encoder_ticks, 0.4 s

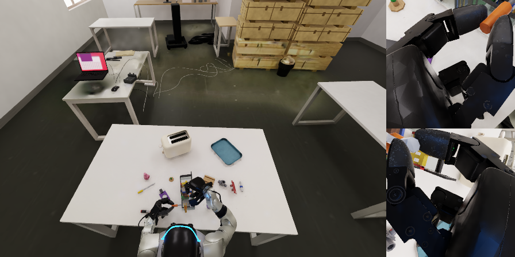R joints -30 -36 23 -31 -24 25 54, 253 -22 165, -18 32 -93, 63 77 14, 10, tips 6 77 128, 5 95 124, -40 44 61. L joints 32 12 1 -43 -13 38 -14, 204 79 90, 15 -99 -2, -97 -15 21, 11, tips -1 -78 128, -1 -93 130, -41 -42 56. Camera -64 -54 1088, 67 3 -74, 4 -100 0
1704,1641,2310,1690,1779,2329,2665,10,6,77,128,5,95,124,-40,44,61,2416,2189,2061,1560,1904,2479,1886,11,-1,-78,128,-1,-93,130,-41,-42,56

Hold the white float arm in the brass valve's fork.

1691,1709,2394,1760,1791,2358,2670,0,6,77,128,5,95,124,-40,44,61,2417,2189,2063,1560,1904,2479,1886,0,-1,-78,128,-1,-93,130,-41,-42,56
